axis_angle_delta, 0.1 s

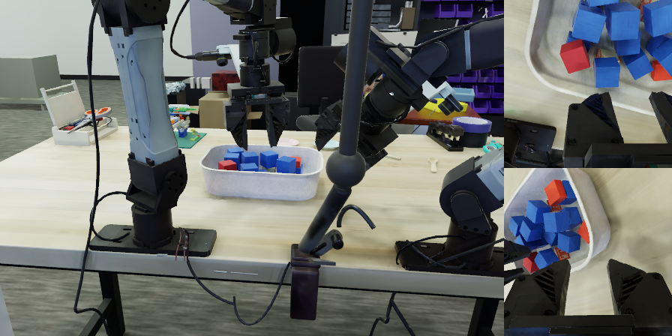R 164 -46 105, 60 37 -71, -38 -66 -65, 42. L 221 98 116, 5 -3 -100, 30 -95 4, 44. Camera -547 22 349, 93 10 -36, 11 -99 0

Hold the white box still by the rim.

right position: 0.8 -0.7 -0.9; rotation: -0.36 -0.38 -0.85 2.8; gripper: 4.2
left position: -0.7 0.9 -1.1; rotation: 0.51 0.81 0.28 3.3; gripper: 4.3
